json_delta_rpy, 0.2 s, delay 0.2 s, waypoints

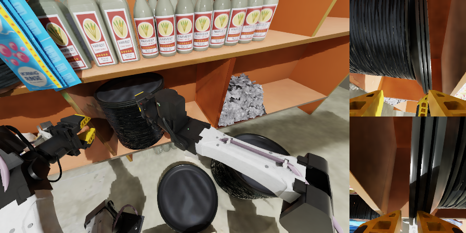R 333 224 607, 60 80 2, 1 1 -100, 14. L 213 368 585, 97 -6 -23, 22 -10 97, 42. Camera -6 18 865, 70 17 -69, 15 -98 -8

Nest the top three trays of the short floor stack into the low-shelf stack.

{"right": {"position": {"x": 27.0, "y": 8.3, "z": -36.0}, "rotation": {"roll": -2.4, "pitch": 1.7, "yaw": -2.8}}, "left": {"position": {"x": 0.0, "y": 0.4, "z": -0.8}, "rotation": {"roll": 0.1, "pitch": -0.1, "yaw": 0.2}, "grip": 0.44}}
